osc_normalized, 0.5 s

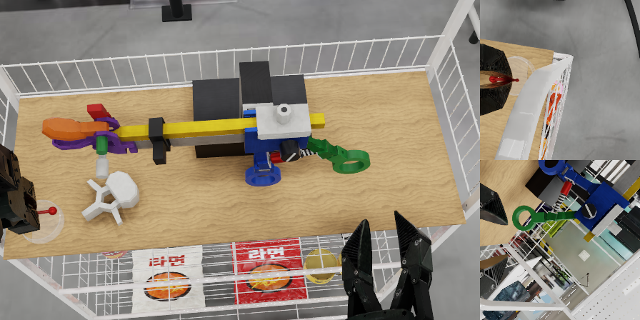R 442 -147 142, 98 -16 -11, -4 -71 70, 40. L 519 300 65, 17 1 -99, 97 17 17, 2. Camera 239 38 774, 43 -3 -90, -8 -100 0

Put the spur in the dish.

[0.000, 0.000, 0.000, 0.000, 0.000, 0.000, 0.15, 0.002, -0.001, 0.003, 0.000, 0.000, 0.000, 1.00]
